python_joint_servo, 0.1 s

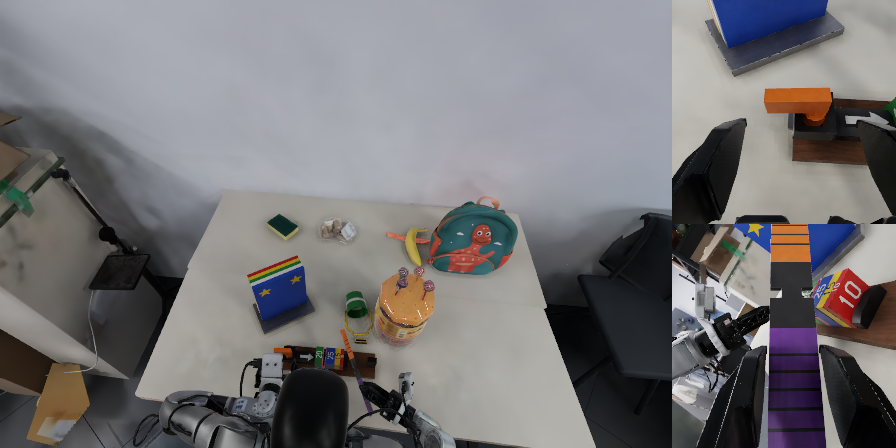R joints 21 -51 -4 -21 83 27 48, 174 -116 89, 49 87 -4, 47 -30 -83, 30. L joints -38 66 -77 -58 -65 -5 89, 222 113 76, 85 1 -53, 3 -100 3, 67. Camera -78 -38 1030, 64 3 -77, 8 -100 3
right.servo_j([0.369, -0.886, -0.071, -0.358, 1.441, 0.476, 0.830])
right.gripper.move(0.030)
left.servo_j([-0.661, 1.145, -1.346, -1.010, -1.137, -0.093, 1.562])
left.gripper.move(0.067)

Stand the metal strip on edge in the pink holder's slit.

right.servo_j([0.339, -0.740, 0.020, -0.453, 1.570, 0.484, 0.602])
right.gripper.move(0.000)
left.gripper.move(0.068)
